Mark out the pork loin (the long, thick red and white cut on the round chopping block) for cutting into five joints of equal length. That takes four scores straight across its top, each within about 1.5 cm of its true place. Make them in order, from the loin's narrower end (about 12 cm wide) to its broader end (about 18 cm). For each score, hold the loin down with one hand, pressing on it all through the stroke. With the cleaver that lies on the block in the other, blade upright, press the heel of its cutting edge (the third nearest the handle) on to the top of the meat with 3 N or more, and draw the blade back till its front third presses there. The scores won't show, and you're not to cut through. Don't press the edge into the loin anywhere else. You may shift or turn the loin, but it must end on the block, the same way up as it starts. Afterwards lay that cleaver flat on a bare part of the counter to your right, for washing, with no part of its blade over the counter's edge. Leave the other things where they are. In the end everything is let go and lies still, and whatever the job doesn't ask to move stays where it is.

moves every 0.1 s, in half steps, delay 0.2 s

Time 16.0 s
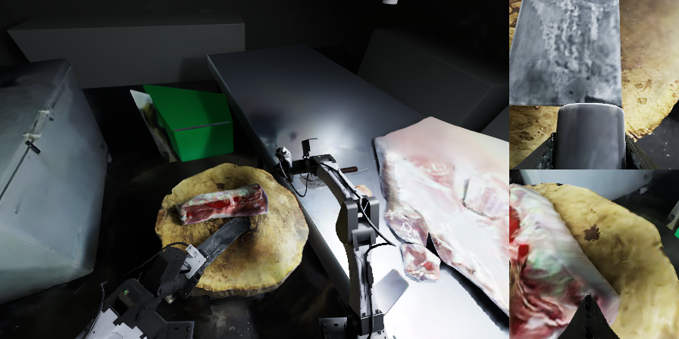C548 R519661400412544519522502597000 L455681309532580550576510435038

L525420535523502484490
L526418537525502483490
L531416540529502482490
L531412542530502480490
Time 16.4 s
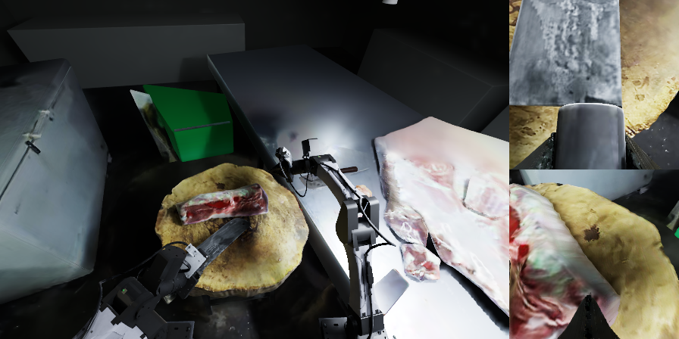C548 R519661400412544519522502597000 L454681307531582548575509435038

L530414544530502480490
L529414542530502480490
L531412542530502480490
L531412542530502480490
L531412542530502480490
L530412544530502480490
L530412544530502480490
L531412542530502480490
L531412542530502480490
L531412542530502480490
L530414544530502480490
L530412544530502480490
L531412542530502480490
L531412542530502480490
L531412542530502480490
L530414544530502480490
L530412544530502480490
L531412542530502480490
L531416542530502480490
L531420542530502480490
L530420544530502480490
L530420544530502480490
L531420542530502480490
L531420542530502480490
L531420542530502480490
L531420542530502480490
L532420544530502480490
L530420544530502480490
L530420544530502480490
L531420542530502480490
L531420542530502480490
L531420542530502480490
L532420544530502480490
L530420544530502480490
L529420542530502480490
L531420542530502480490
L531420542530502480490
L531420542530502480490
L532420544530502480490
L530420544530502480490
L530420544530502480490
L531420542530502480490
L531420542530502480490
L531424542530502480490
L530428544530502480490
L529428542530502480490
L531428542530502480490
L531428542530502480490
L531428542530502480490
L530428544530502480490
L530428544530502480490
L531428542530502480490
L531428542530502480490
L531428542530502480490
L532428544530502480490
L530428544530502480490
L530428544530502480490
L531428542530502480490
L531428542530502480490
L531428542530502480490
L530428544530502480490
L532428544530502480490
L531428542530502480490
L531428542530502480490
L530428544530502480490
L532428544530502480490
L531428542530502480490
L531428542530502480490
L530432544530502480490
L529436542530502480490
L531436542530502480490
L531436542530502480490
L531436542530502480490
L532436544530502480490
L530436544530502480490
L532436544530502480490
L532436544530502480490
L532436544530502480490
L532436544530502480490
L532436544530502480490
L532436544530502480490
L532436544530502480490
L532436544530502480490
L529436542530502480490
L529438542528502480490
L529438540528502480490
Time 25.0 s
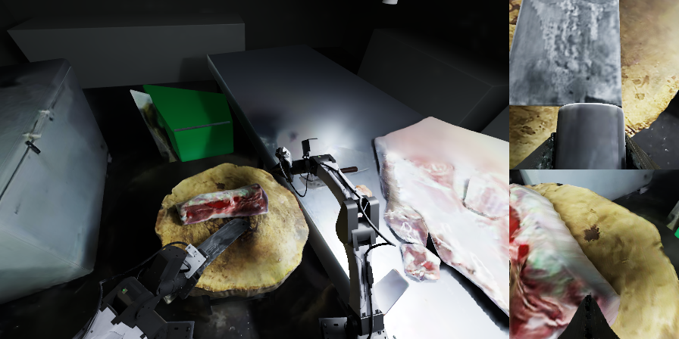C548 R519661400412544519522502597000 L454681308531582548575509435038

L531440540529502482490
L531440540529502482490
R499520496496500499500 L536436543525504477490
R499542494491500498500 L541432547521506470490
R492548500495502497500 L542412559521504462490
R485554506498504499500 L541394572524500455490
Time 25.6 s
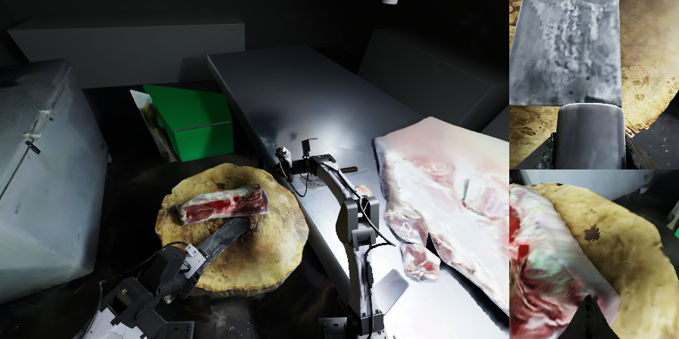C548 R519661400412544519522502597000 L454681308532582548576508436038

R480562509 L540368585528496447490
R482550509499506496500 L544368577535502452490
R492540508499506496500 L550376566540510461490
R492544510499508494500 L544370569536506456490
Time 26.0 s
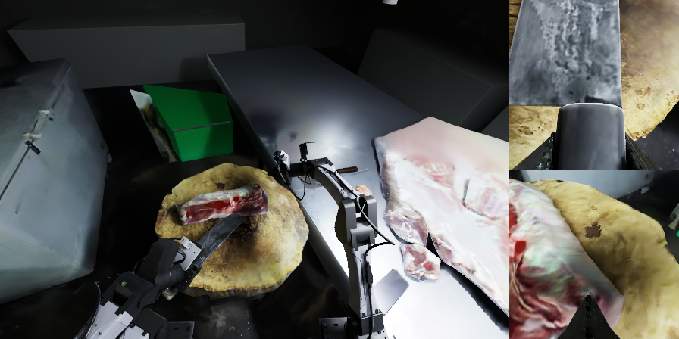C548 R516667400412543519522502598000 L452678313536580547583496444038

R486556512499508494500 L535362574530500449490
R488554509496508493500 L533368572530500455490
R484564508496508493500 L530358577534498454490
R491550506496508493500 L536372561534506463490
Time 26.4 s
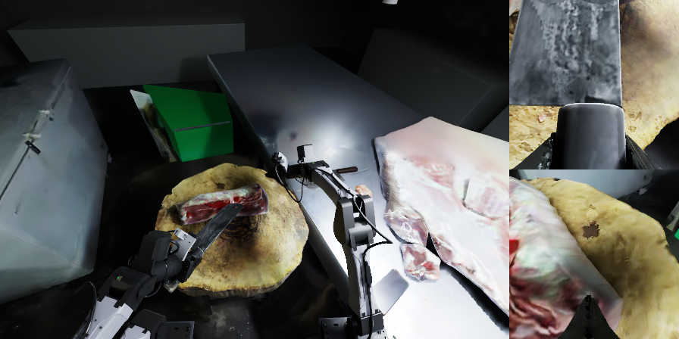C548 R514670401412543520522501597000 L452673318542576551586486451038

R489556507497508495500 L533364566532504457490
R484562508499508494500 L525356574533500452490
R487556507497506495500 L527364567535502458490
R485560506497506495500 L527354572536502456490
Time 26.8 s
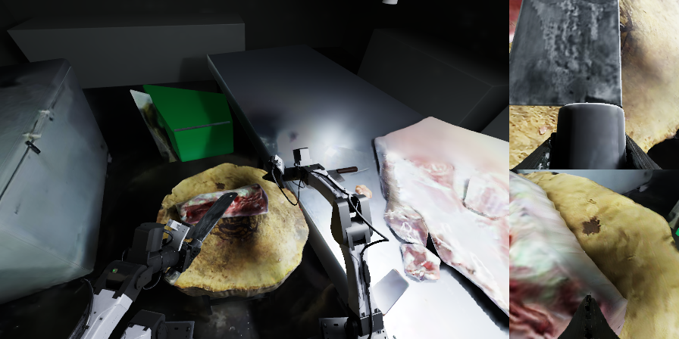C548 R512674401412543520523501597000 L452667322546572552587474458038

R493546506497506495500 L531368558539508465490
R493548506499508496500 L529358565537506460490
R493554506499508494500 L523350573539502457490
R495552503497506495500 L523358564540504461490
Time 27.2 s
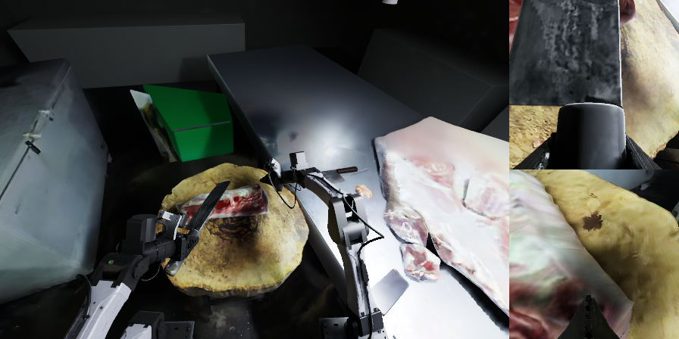C548 R509678402412543520523501597000 L451662327550567556587463466038

R495554503497506495500 L520348569543504460490
R499542504497506495500 L526362553544510468490
R500546502499506494500 L522360562543506464490
R502552501497506495500 L519358567543504460490
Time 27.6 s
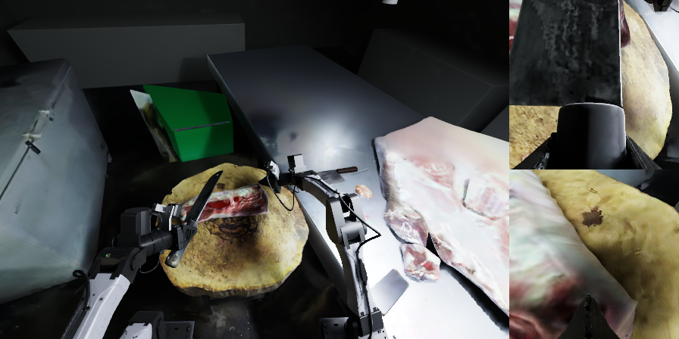C548 R508683402412544520523501597000 L450656333553561560584452475038

R502548500497506495500 L520366561543506466490
R502550500497506495500 L515392560539502465490
R504548499497506495500 L515416558534500463490
R502544501497506495500 L512416565534498456490
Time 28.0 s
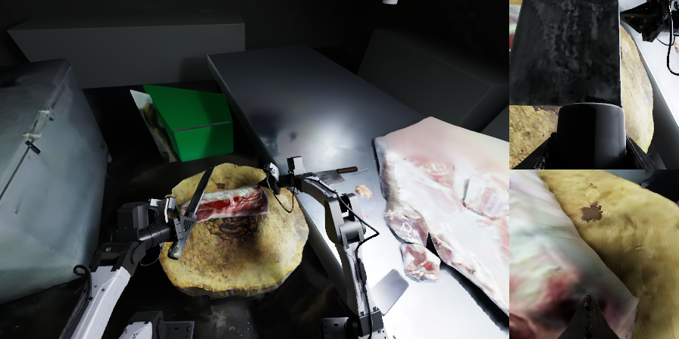C548 R508686402412544520523501597000 L449653338554555563579441483038

R502542500497506495500 L509422568534496454490
R507558494490508492500 L507416568534494454490
R510576489485510489500 L507404568538494455490
R513590486480510485500 L506392571542492456490
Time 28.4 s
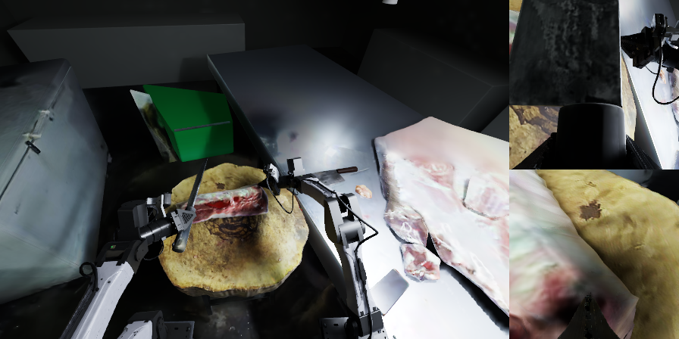C548 R508686402412543521523499597000 L448655344555548568568427497038

R516606481475512482500 L502388572545490458490
R521620476470514479500 L500388572545488460490
R524634471465514476500 L494390574544484462490
R523632469465514478500 L495390571544482462490
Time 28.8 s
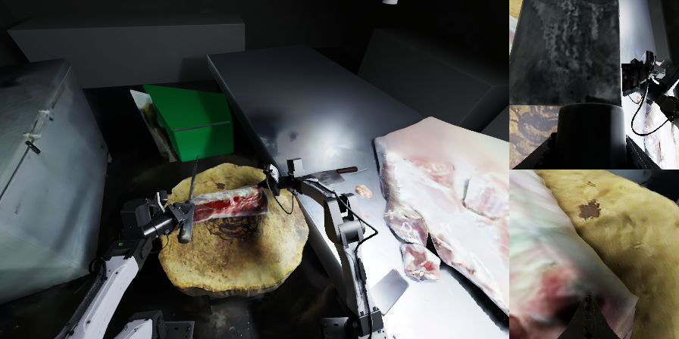C548 R508687402412543521523499597000 L447655352554538575551414507038

R524630471465514478500 L497388569544482462490
R524628471465514478500 L496388565544482462490
R523628469465514476500 L499388562544484462490
R523628469465512476500 L501392560543486466490
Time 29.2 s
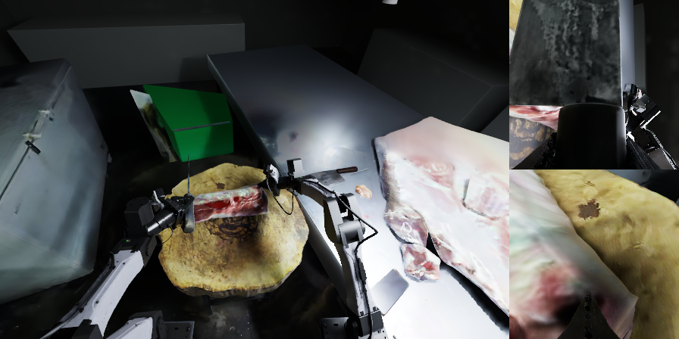C548 R508687402412542522523499597000 L445655360549531581531407517038

R524628471465512478500 L500394558542488471490
R523628469465512478500 L501392545545494482490
R523628469465512478500 L502392541545498489490
R524628471465512478500 L502388541546500494490
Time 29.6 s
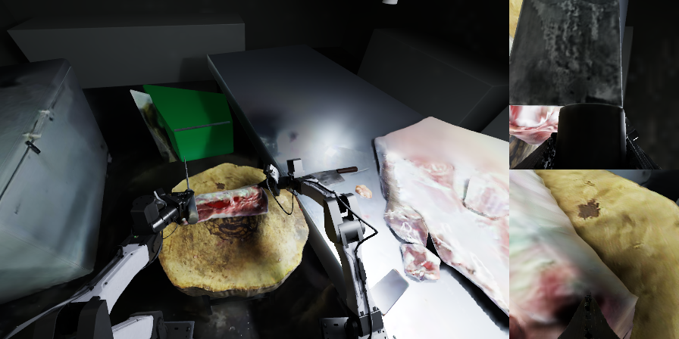C548 R508687402412542522523499597000 L444657366545528585512404525038

R523628469465512476500 L504386538548502496490
R523628469465512478500 L505386536548502500490
R524628471465512478500 L504382532548504502490
R524628471465512478500 L504382532547506505490
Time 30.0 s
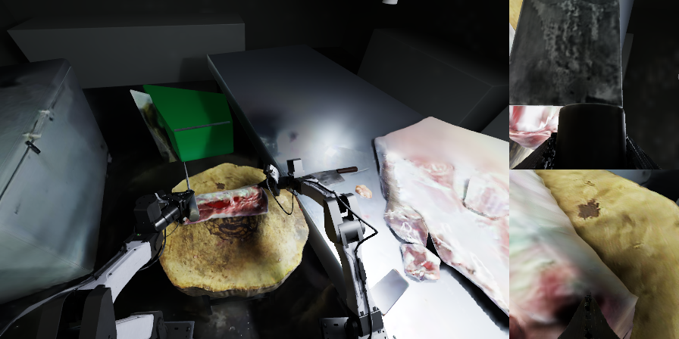C548 R508687402412542522523499597000 L443660368544530585506405531038

R523628469465512478500 L504386532545506507490
R524628471465512478500 L504388532545506507490
R523628469465512478500 L506386532545506507490
R523628469465512478500 L506384532547506507490
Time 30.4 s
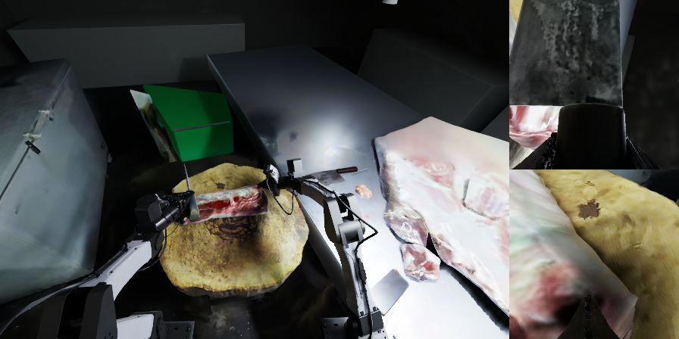C548 R508687402412542522523499597000 L443661368544531584505405532038

R523628469465512478500 L504384532547506507490
R523628469465512476500 L504384532547506507490
R523628469465512478500 L504382532547506507490
R524628471465512478500 L506380532548508509490
R523628469465512478500 L505380530548508509490
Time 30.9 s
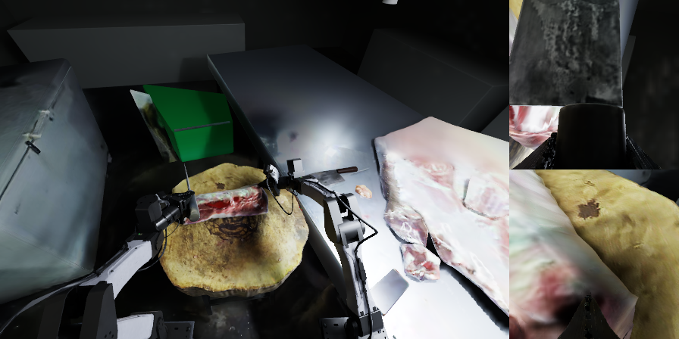C548 R508687402412542522523499597000 L443662368544531584504406533038

R523628469465512476500 L506380532548508509490
R523628469465512476500 L507382529548508509490
R523628469465512478500 L507382529548508509490
R524628471465512478500 L505382530548508509490
R523628469465512476500 L505382530548508509490
R523628469465512478500 L507382529548508509490
R523628469465512478500 L507382529548508509490
R523628469465512476500 L507382529548508509490
R523628469465512476500 L505382530548508509490
R523628469465512478500 L507384527550508508490
R523628469465512478500 L508388525553508507490
R523628469465512478500 L508388525553508507490
R523628469465512476500 L508388525553508507490
R523628469465512478500 L508388523551508508490
R523628469465512478500 L508390523551508508490
R523628469465512478500 L507390521551508508490
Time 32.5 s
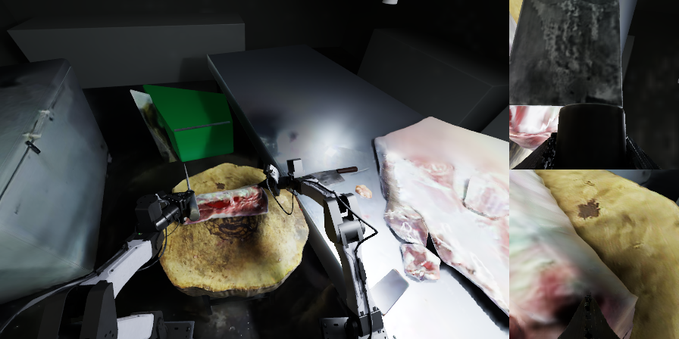C548 R508687402412542522523499597000 L443661368544530585504405532038

R523628469465512476500 L507390521551508508490
R523628469465512476500 L507390521551508508490
R523628469465512478500 L507390521551508508490
R523628469465512478500 L507390521550508508490
R523628469465512476500 L507392521550508508490
R523628469465512478500 L507398521548508509490
R523628469465512478500 L507400519546506509490
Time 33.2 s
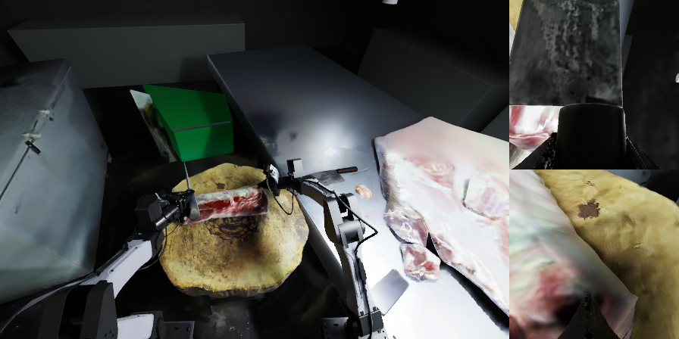C548 R508687402412542522523499597000 L443660369544529585504405530038

R523628469465512478500 L507402519546506509490
R523628469465512478500 L507404519543506508490
R523628469465512478500 L505404519543506508490
R523628469465512478500 L505404519543506508490
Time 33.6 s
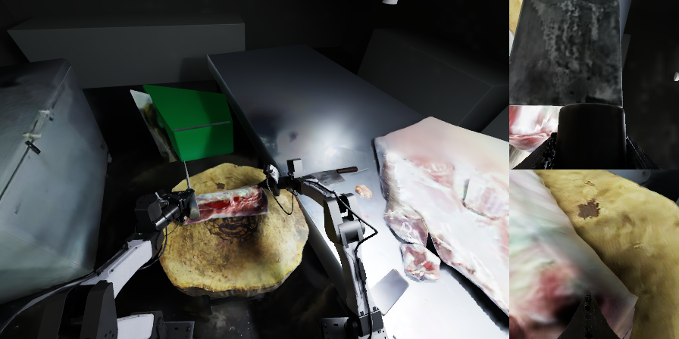C548 R508687402412542522523499597000 L443659369544528585505404529038

R523628469465512478500 L505404519543506508490
R523628469465512476500 L505404519543506508490
R523628469465512476500 L505404519543506508490
R523628469465512478500 L504406517543506508490
R523626469465512478500 L502414516539504507490
R523628469465512478500 L501428512532502504490
R523628469465512478500 L500446508526500504490
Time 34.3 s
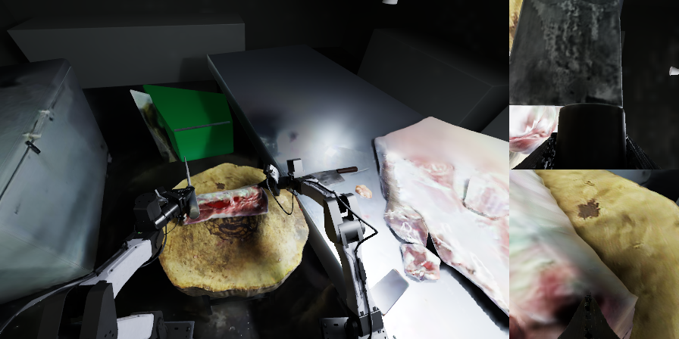C548 R508687402412542522523499597000 L444654370546522586507403521038

R523628469465512476500 L500454506521500503490
R523628469465512478500 L500456506521500501490
R523628469465512478500 L500456506521500501490
R523628469465512478500 L499476502515498500490
R523628469465512478500 L496492499511496501490
R523628469465512476500 L495504497508494500490
R523628469465512476500 L493508496506494500490
R523628469465512478500 L493518496504492499490
R523628469465512478500 L493522496504490499490
R523628469465512478500 L491526496501488498490
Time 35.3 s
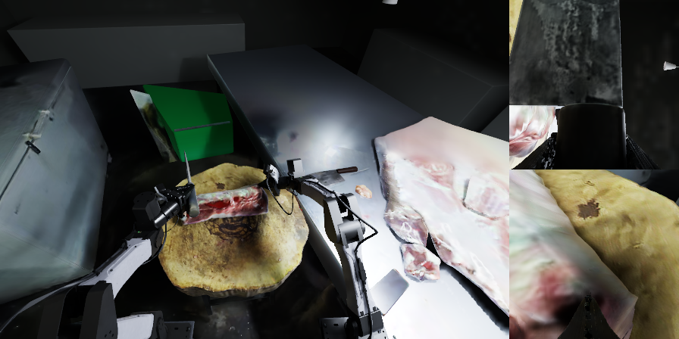C548 R508687402412542522523499597000 L444653370547521586508402519038

R523628469465512478500 L491524498501488498490
R523626469465512478500 L492518500503488497490
R523628469465512478500 L494518500503490497490
R523628469465512478500 L493518498501490496490
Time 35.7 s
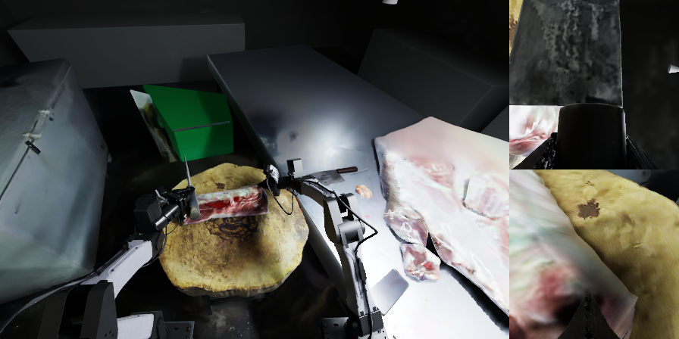C548 R508687402412542522523499597000 L444657370545523586508403522038

R523628469465512478500 L493518498501490496490
R523628469465512476500 L494514500503492495490
R523628469465512476500 L494512500503492497490
R523628469465512478500 L496508499503492497490
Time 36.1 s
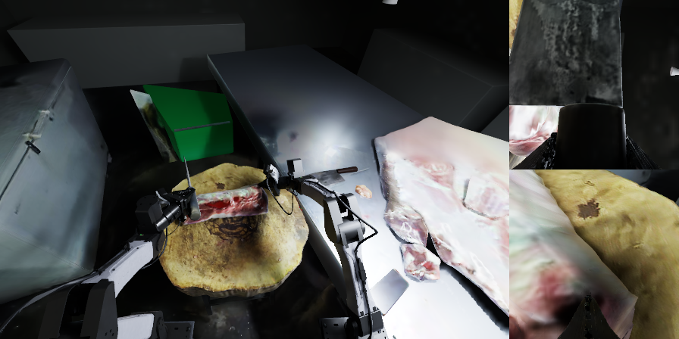C548 R508687402412542522523499597000 L444658369544524586508403523038

R523628469465512478500 L495506497505492497490
R523628469465512478500 L495506497505492497490
R523628469465512476500 L493506498505492497490
R523628469465512478500 L494504500505492497490
R523628469465512478500 L494502500505492497490
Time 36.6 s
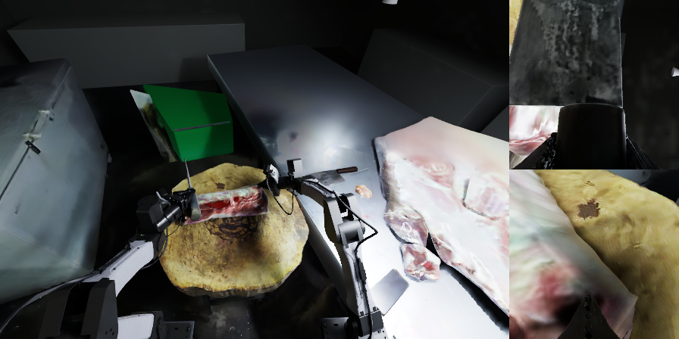C548 R508687402412542522523499597000 L444659369544525586508403524038

R523628469465512478500 L494502500505492497490
R523628469465512478500 L493508498503492497490
R523626469465512478500 L493514496499492496490
R523628469465512478500 L495520495497492497490
R523628469465512478500 L494526493493492496490
R523628469465512478500 L494528493493492496490
R523626469465512478500 L494528493493492496490
R523626469465512478500 L494528493493492498490
R523626469465512478500 L494528493493492498490
R523628469465512478500 L494526493493492498490
R523628469465512478500 L494526493493492498490
R523626469465512478500 L494526493493492498490
R523628469465512476500 L494524493495492497490
R523628469465512478500 L494524493495492497490
R523628469465512478500 L494524493495494497490
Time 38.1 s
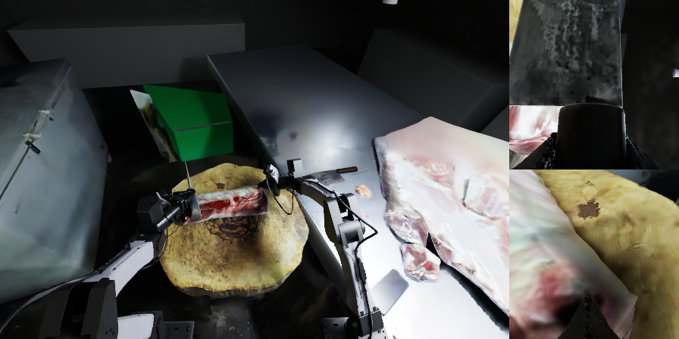C548 R508687402412542522523499597000 L444660369544526586507403525038

R523626469465512478500 L494524493495494497490
R523626469465512478500 L494524493495494497490
R523626469465512478500 L494524493495494497490
R523626469465512478500 L494524493495494497490
R521626470465512478500 L495520495497494497490
R523626469465512478500 L496510499500494498490
R523628469465512478500 L497496503
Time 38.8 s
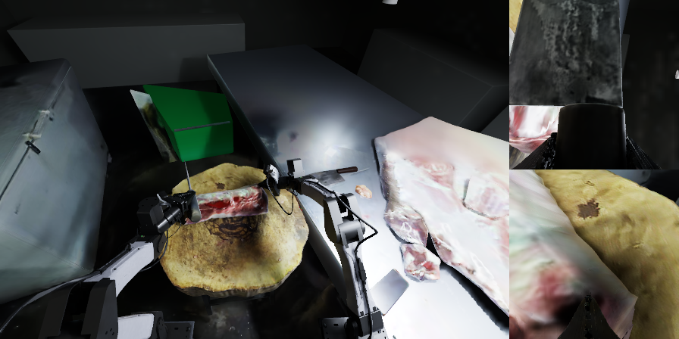C548 R508688402412542522523499597000 L444663368543528586507404528038

R523626469465512478500 L497488505506496499490
R523626469465512478500 L499488504506498499490
R523628469465512478500 L501486504506498499490
R523628469465512478500 L501486504506498500490
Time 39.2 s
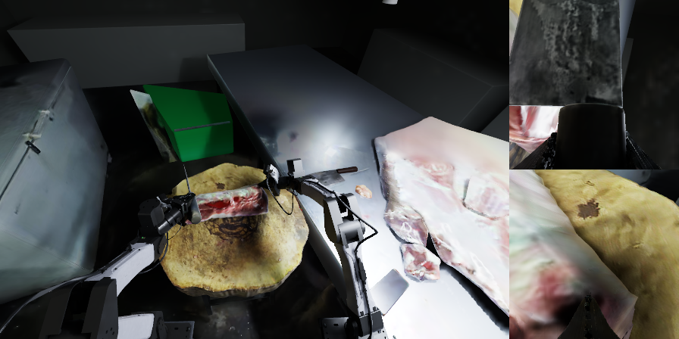C548 R508688402412542522523499597000 L443664368542529586506405530038

R523628469465512478500 L504480509519502503490
R523626469465512478500 L507474513532506504490
R523626469465512478500 L509490512531508507490
R523626469465512478500 L512506507525510508490
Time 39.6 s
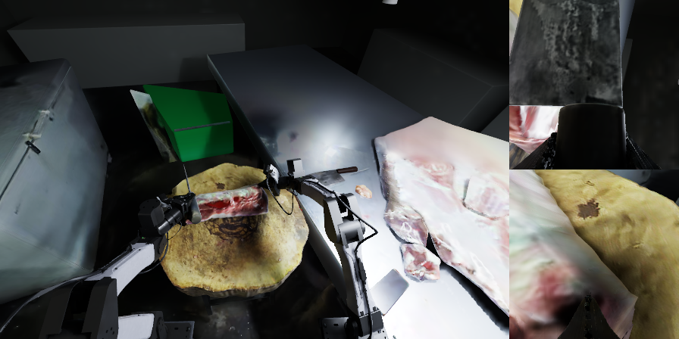C548 R508688402412542522523499597000 L443665369542527587505404528038

R523626469465512478500 L517526494507512504490
R523628469465512476500 L520546482492514500490
R523628469465512476500 L519544479487514499490
R523628469465512478500 L523558469479516497490
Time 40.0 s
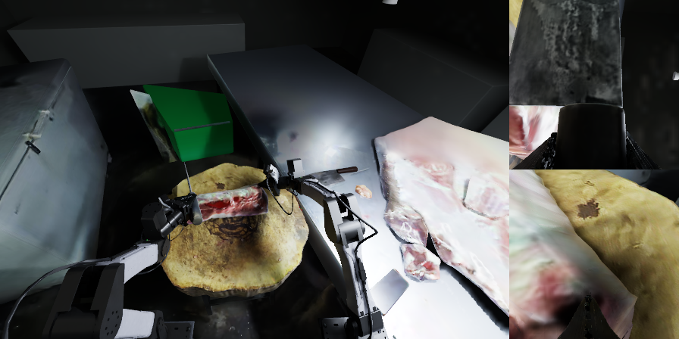C548 R508687403412542522523498597000 L444668370542523587507403523038

R523628469465512478500 L528574458470518495490
R523628469465512476500 L532590447459520494490
R523626469465512476500 L538608437450522490490
R523626469465512478500 L542602423450522488490
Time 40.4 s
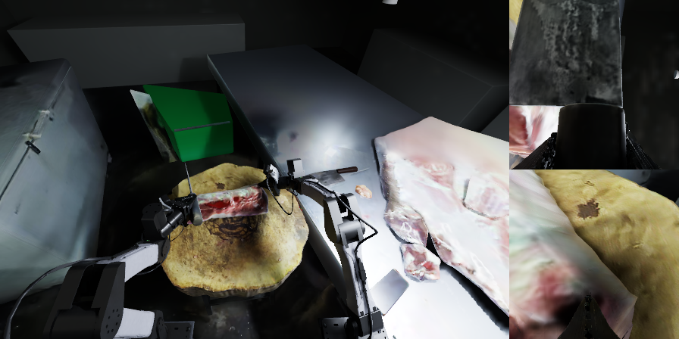C548 R508687403412542522523498597000 L444668370543524587508403522038

R523628469465512478500 L548594412447524487490
R523628469465512476500 L547594401445520485490
R523626469465512476500 L546598397443516486490
R523626469465512478500 L544600398441512486490
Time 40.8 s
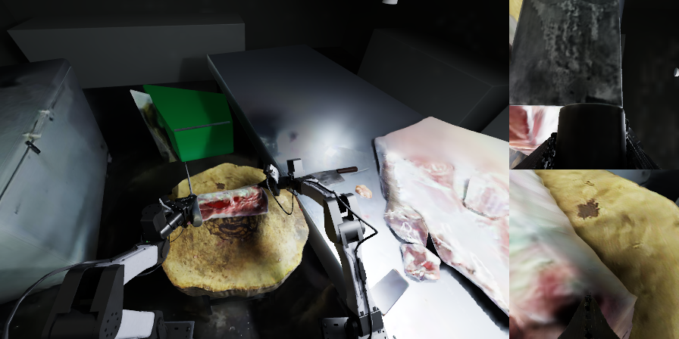C548 R508688403412542522523498597000 L445667367544524586508403523038

R523626469465512478500 L540600397441508486490
R523628469465512476500 L538602397439506487490
R523628469465512476500 L535602396439506487490
R523626469465512478500 L534604398439506487490
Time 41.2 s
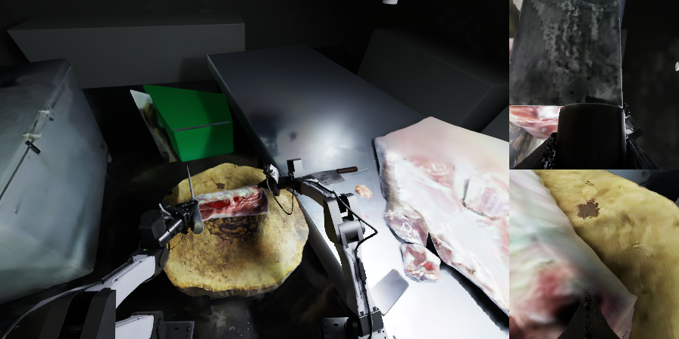C548 R508688403412542522524498597000 L448665359546524586508403523038

R523626469465512478500 L532604399439504489490
R523626469465512476500 L531606401439504489490
R523626469465512476500 L527606404438504491490
R523626469465512478500 L526608409438504491490
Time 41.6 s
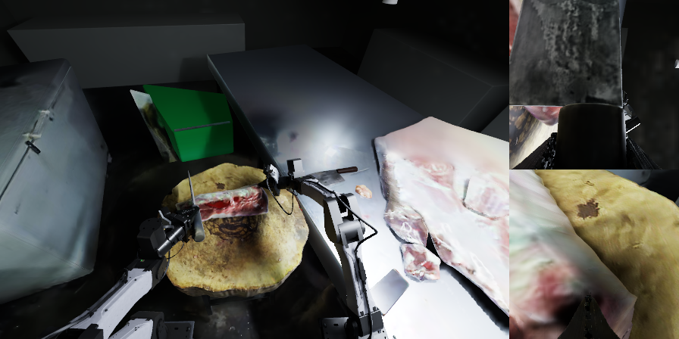C548 R508688403412542522524498597000 L451663351546525585507403524038

R523626469465512478500 L524610409438504491490
R523626469465512478500 L523610412438504493490
R523626469465512478500 L521608414438502493490
R523628469465512476500 L520608416439502495490
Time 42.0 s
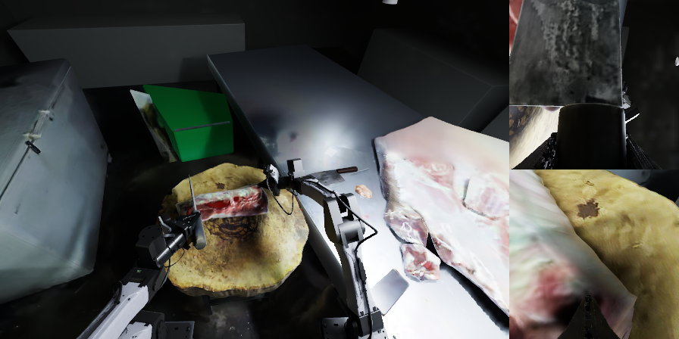C548 R508688403412542522524498597000 L453662344546526585507404526038

R523626469465512478500 L518608417439502495490
R523626469465512478500 L516610417439502495490
R523626467465512478500 L515608420439502497490
R521628468465512476500 L515610422439502497490
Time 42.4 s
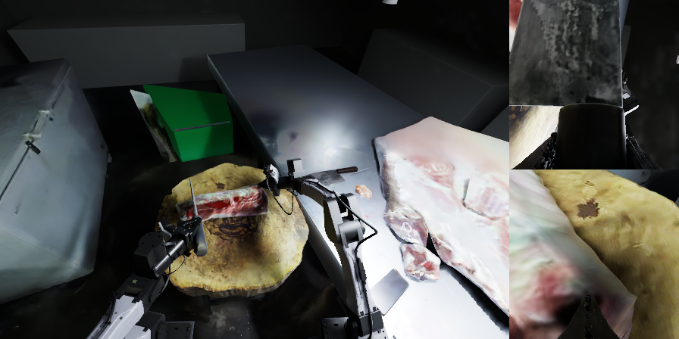C548 R508688403412542522524498597000 L455660338546527585506404527038

R523626469465512478500 L514612424437502497490
R523626469465512478500 L508572444453500495490
R523626467465512478500 L505534462467496494490
R523626467465512478500 L500508477478496495490
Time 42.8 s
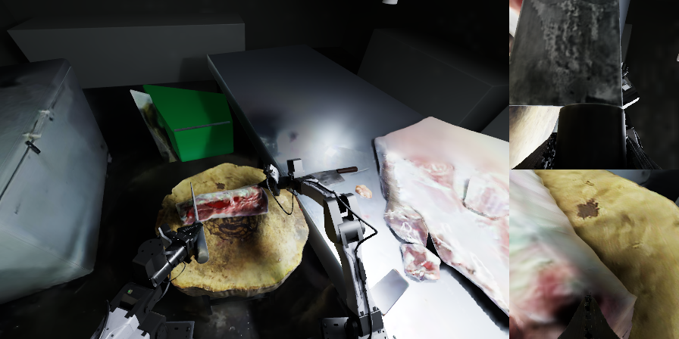C548 R508688403412542522524498597000 L457659333547528584506404528038

R523628467465512476500 L499482490488494495490
R523628467465512476500 L496458501500494494490
R523626467465512478500 L496434507511494493490
R523626469465512478500 L498420523522500497490
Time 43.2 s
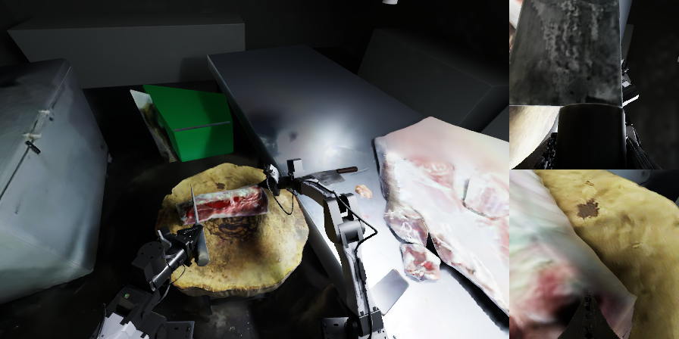C548 R508688403412542522524498597000 L458658332546529584505405530038

R523626467465512478500 L504406538533506500490
R523626467465512478500 L493398562540504502490
R523626467465512478500 L482386575546500503490
R523626467465512478500 L486382559546500501490
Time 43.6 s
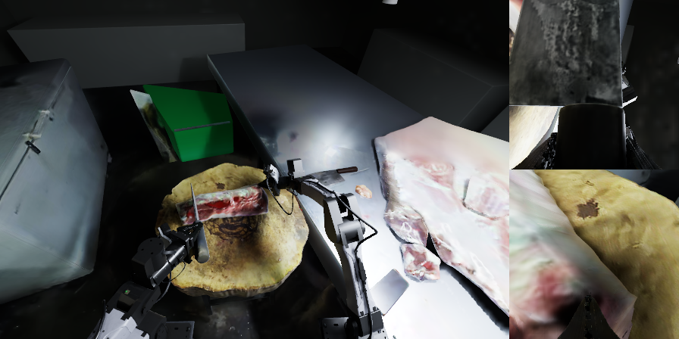C548 R508688403412542522524498597000 L457657336546529584505405531038

R523626467465512478500 L494378566548502500490
R521626468465512478500 L501380576546504501490
R523626467465512478500 L503390569541504500490
R523626467465512478500 L511402574537502499490
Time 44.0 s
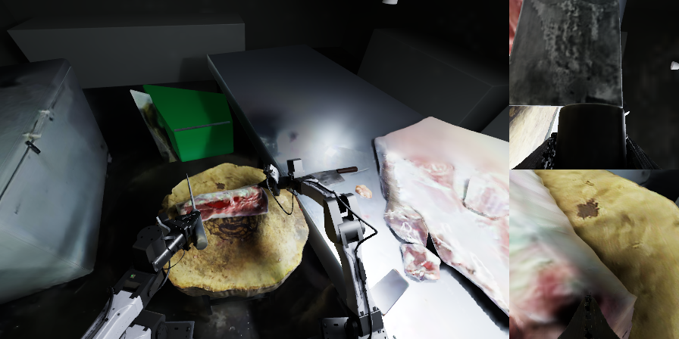C548 R508688403412542522524498597000 L455653346544525586505403525038

R523628467465512476500 L521408575534502497490
R523626467465512478500 L528412577532502496490
R523626467465512478500 L528414584530500495490
R523626467465512478500 L527414588530498495490
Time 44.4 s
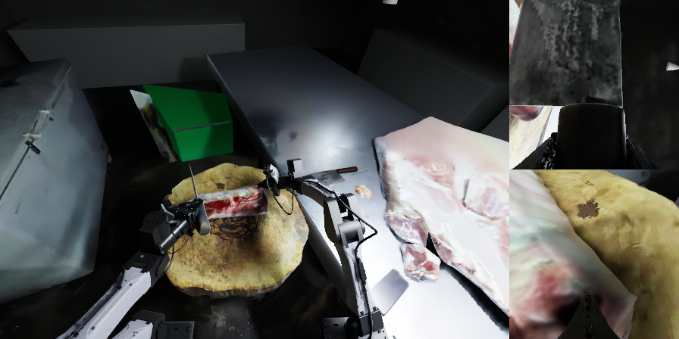C548 R508688403412542522524498597000 L456653357544524586505403524038

R523626467465512478500 L520412586529496493490
R523626467465512478500 L517412591529494493490
R523626467465512478500 L517414593529492491490
R521626468465512478500 L516418579527492493490
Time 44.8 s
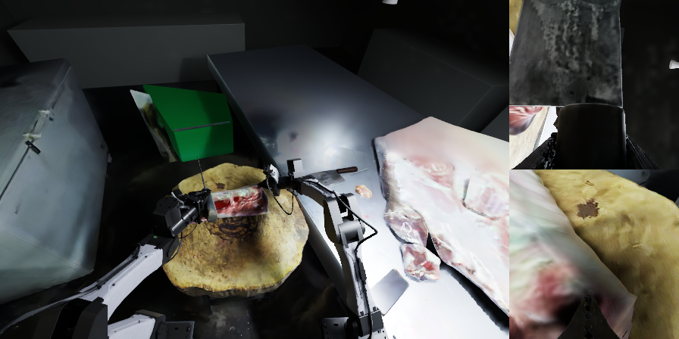C548 R508688403412542522524498597000 L461654368546524586505403524038

R521626468465512478500 L514422563525494494490
R523626467465512478500 L510424549523496494490
R523626467465512478500 L505448534517496496490
R523626467465512478500 L501468520512496497490
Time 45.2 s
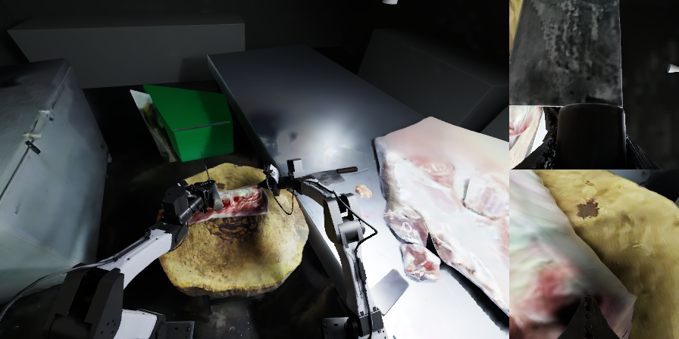C548 R508688403412542522524498597000 L463653377545523586505403523038

R523626467465512478500 L498482509506496499490
R523626467465512478500 L498480509508496498490
R521626468465512478500 L498492507504496499490
R523626467465512478500 L497500505500496500490
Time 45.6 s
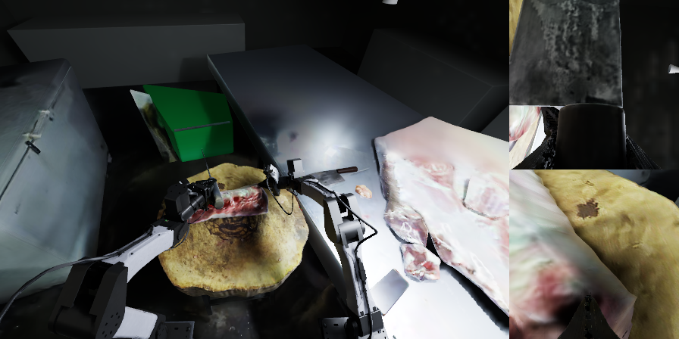C548 R508688403412542522524498597000 L464654378545523586505403524038

R523626467465512478500 L497506503
R523626467465512478500 L496510501498496500490
R523626467465512478500 L496514499496496501490
R521626468465512478500 L496516499496496501490
R523626467465512478500 L495520497494496501490
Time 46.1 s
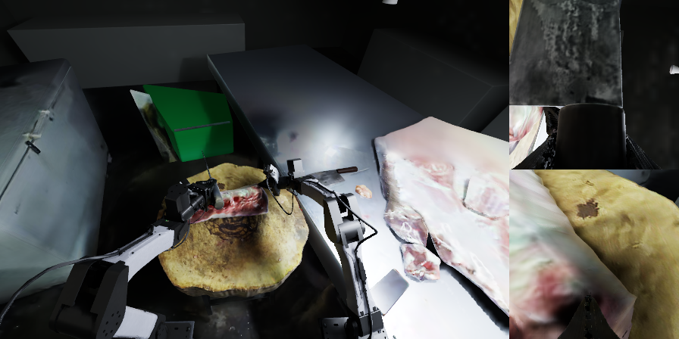C548 R508688403412542522524498597000 L464655378545524586505403525038

R523626467465512478500 L495522497492496502490
R523626467465512478500 L496518499494496501490
R523626467465512478500 L496514499496496501490
R523626467465512478500 L496510501
